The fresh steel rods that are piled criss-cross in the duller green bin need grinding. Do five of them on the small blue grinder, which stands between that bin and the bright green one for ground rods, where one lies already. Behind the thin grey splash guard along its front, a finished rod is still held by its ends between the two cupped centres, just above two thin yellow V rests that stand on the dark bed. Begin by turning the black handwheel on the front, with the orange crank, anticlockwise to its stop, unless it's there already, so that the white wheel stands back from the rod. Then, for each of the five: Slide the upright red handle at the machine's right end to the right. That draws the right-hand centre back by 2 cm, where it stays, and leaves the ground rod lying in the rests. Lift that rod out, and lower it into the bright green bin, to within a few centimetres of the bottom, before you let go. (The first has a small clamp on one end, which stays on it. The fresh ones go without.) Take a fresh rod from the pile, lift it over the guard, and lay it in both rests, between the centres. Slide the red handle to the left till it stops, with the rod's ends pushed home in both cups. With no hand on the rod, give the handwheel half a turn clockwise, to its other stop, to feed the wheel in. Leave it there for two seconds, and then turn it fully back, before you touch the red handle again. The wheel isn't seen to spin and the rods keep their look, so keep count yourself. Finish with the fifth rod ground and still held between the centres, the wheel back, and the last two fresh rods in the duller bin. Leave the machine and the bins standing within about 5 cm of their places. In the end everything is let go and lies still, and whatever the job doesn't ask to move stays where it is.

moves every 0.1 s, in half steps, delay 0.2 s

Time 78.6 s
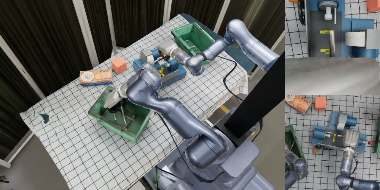C559 R531722445479598501451488587008e595653417 L473733375538591516407537506013e502629336

L502510507505478497506
L502510507506478500500
L502508504504484498500
L502506504504488498500e494516500
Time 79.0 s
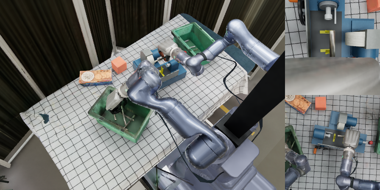C559 R531722445479598501451488587008e595653417 L473735376536590526408538494016e503632338

L500504503503492500500
hold
hold
hold
